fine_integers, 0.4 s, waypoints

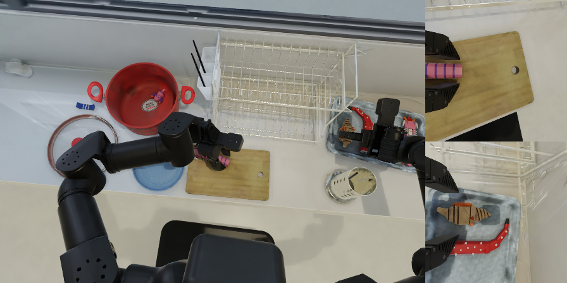R 517 -425 90, 40 -1 -92, -2 -100 0, 74. L 376 23 48, -8 -33 -94, -97 23 0, 42. Camera 147 35 1019, 29 4 -96, 13 -99 0
51729,-42453,8982,30735,-313,6438,7358,37626,2342,4835,17704,-22351,3090,4227

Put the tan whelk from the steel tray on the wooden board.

53728,-42496,3741,30737,-164,6331,6978,39057,6416,10997,17731,-22349,3121,4296
